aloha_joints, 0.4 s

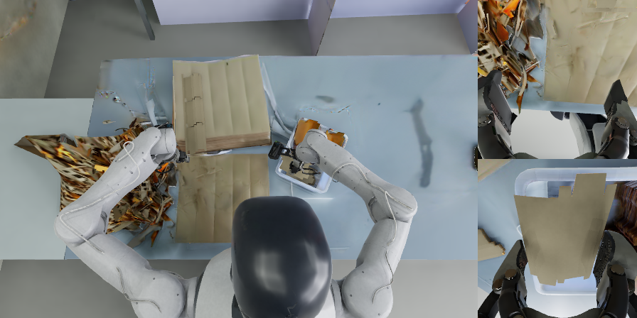R joints -5 -54 -2 -78 -15 -19 72, 478 -167 132, 5 10 -99, 91 -42 0, 76. L joints -10 -33 9 -92 -10 40 -72, 456 314 237, 9 2 -100, 12 -99 -1, 100. Camera 72 52 1338, 34 1 -94, 0 -100 -1
[-0.176, -0.576, 0.159, -1.608, -0.167, 0.705, -1.264, 0.83, -0.092, -0.949, -0.037, -1.370, -0.265, -0.333, 1.248, 0.63]

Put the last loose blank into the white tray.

[-0.176, -0.576, 0.159, -1.608, -0.167, 0.705, -1.264, 0.83, -0.132, -0.880, -0.065, -1.311, -0.336, -0.461, 1.141, 0.60]
